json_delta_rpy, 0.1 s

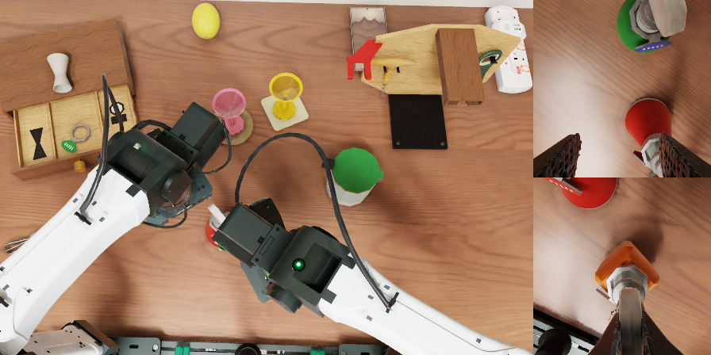R 156 -38 146, 18 11 -98, 52 -85 0, 11. L 252 122 158, 18 11 -98, 56 -83 1, 52. Camera 47 -26 869, 32 1 -95, 3 -100 0

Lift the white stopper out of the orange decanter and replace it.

{"right": {"position": {"x": 0.1, "y": 0.0, "z": -2.7}, "grip": 0.00}}
